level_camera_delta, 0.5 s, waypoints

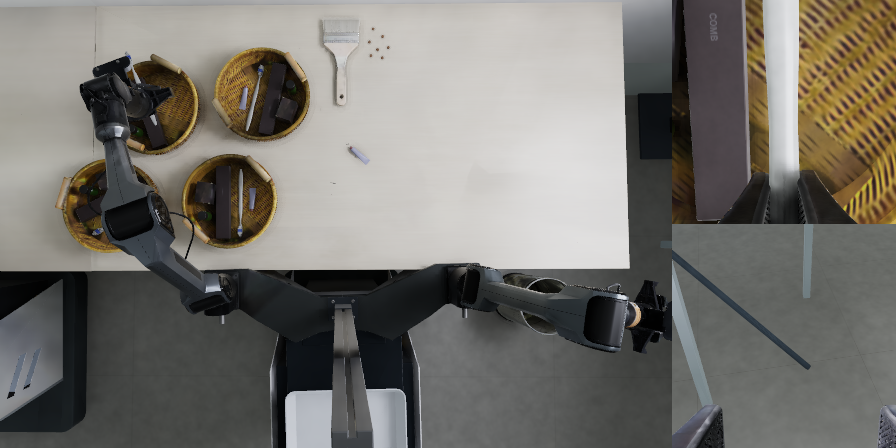R 758 1040 -181, 90 41 -16, -18 2 -98, 56. L -451 1015 314, -6 98 17, 94 0 35, 10. Camera 1146, -1 100 4, 100 1 0

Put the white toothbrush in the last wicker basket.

R463480568504482538501 L507583489485501495490
